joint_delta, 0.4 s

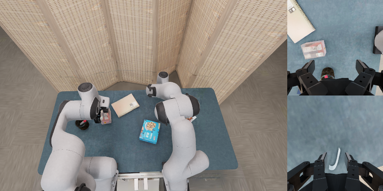R joints 18 34 -12 -113 9 149 158, 618 -185 52, 5 -3 -100, 37 93 -1, 38. L joints 0 -41 1 -155 1 112 45, 320 255 315, -3 1 -100, -100 1 3, 85. Camera -87 -16 1268, 50 -1 -86, -2 -100 0

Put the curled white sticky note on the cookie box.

R543553457532567523476500
